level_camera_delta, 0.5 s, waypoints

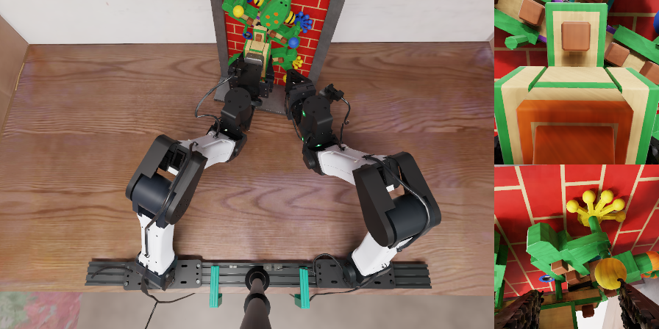R 111 697 489, -23 16 96, 4 99 -16, 50. L 19 647 524, 24 -10 97, 97 0 -24, 63. Camera 873, -1 94 34, 100 1 0

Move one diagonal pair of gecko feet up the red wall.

R500410470510510488501 L501500500499500499487
